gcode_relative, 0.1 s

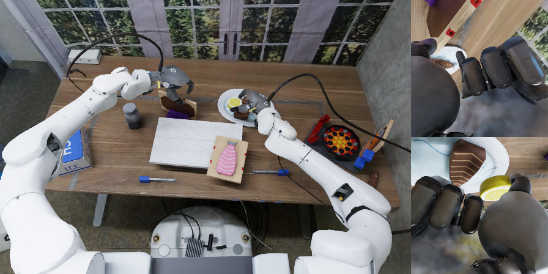R 658 -151 103, 21 46 -86, -82 56 10, 53, tips -61 -129 238, -64 -198 238, -25 -143 134, -4 -144 128, 9 -151 122. L 661 61 162, 10 -6 -99, 91 -39 12, 34, tips -84 137 223, -81 178 223, -40 140 131, -21 144 128, -4 149 121. Camera -2 -2 986, 50 -2 -86, -1 -100 1

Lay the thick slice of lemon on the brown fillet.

T1 G91 G1 X6.7 Y-9.3 Z-5.8 A-0.6 B-0.9 C-1.5 S10.1
T2 G91 G1 X0.0 Y0.0 Z0.0 A0.0 B0.0 C0.0 S36.4
